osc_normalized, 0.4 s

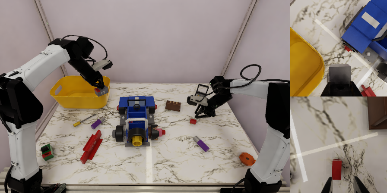R 367 -287 71, 12 48 -87, 97 -25 -1, 27. L 429 222 220, 27 -34 -90, -73 -68 3, 26. Camera -161 -1 647, 76 0 -65, 0 -100 1

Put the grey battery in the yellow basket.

[0.000, 0.000, 0.000, 0.000, 0.000, 0.000, 0.42, 0.141, 0.261, -0.006, 0.004, -0.001, 0.213, 1.00]
